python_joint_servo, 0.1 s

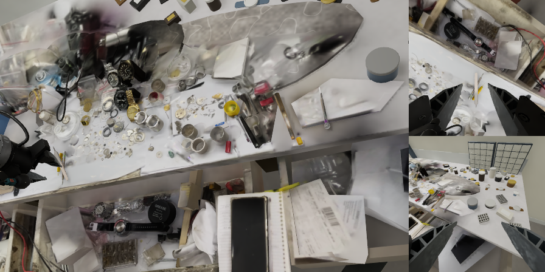R joints -14 23 -21 -111 69 1 18, 343 -408 164, 74 29 -61, 37 -93 0, 82. L joints -14 -31 56 -73 27 -40 -30, 421 455 61, 7 4 -100, -47 88 0, 49. Camera 90 -226 706, 42 35 -84, -5 -91 -41
right.servo_j([-0.252, 0.399, -0.370, -1.939, 1.209, 0.021, 0.314])
right.gripper.move(0.082)
left.servo_j([-0.250, -0.538, 0.971, -1.278, 0.467, -0.690, -0.523])
left.gripper.move(0.049)

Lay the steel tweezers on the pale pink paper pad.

left.servo_j([-0.206, -0.558, 0.971, -1.257, 0.469, -0.673, -0.494])
left.gripper.move(0.015)
